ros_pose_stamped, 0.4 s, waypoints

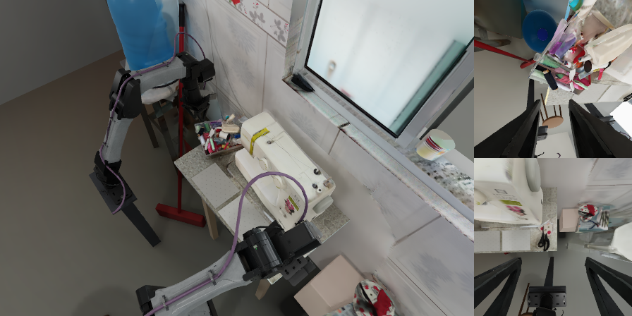R 276 -346 301, 46 1 -89, -2 -100 -2, 90. L 407 284 127, -7 -26 -96, 24 -94 23, 40. Camera 42 -423 1096, 32 41 -85, 78 -62 0
right_pose: {position: {x: 0.2760, y: -0.3463, z: 0.3006}, orientation: {x: -0.971, y: 0.013, z: -0.238, w: 0.006}}
right_gripper: {position: 0.0896}
left_pose: {position: {x: 0.4067, y: 0.2843, z: 0.1270}, orientation: {x: 0.984, y: 0.117, z: -0.051, w: 0.125}}
left_gripper: {position: 0.0399}

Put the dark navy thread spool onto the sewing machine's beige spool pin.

right_pose: {position: {x: 0.2759, y: -0.3462, z: 0.3006}, orientation: {x: -0.971, y: 0.013, z: -0.238, w: 0.006}}
left_pose: {position: {x: 0.3961, y: 0.2692, z: 0.1178}, orientation: {x: 0.963, y: 0.268, z: 0.025, w: 0.029}}
left_gripper: {position: 0.0387}
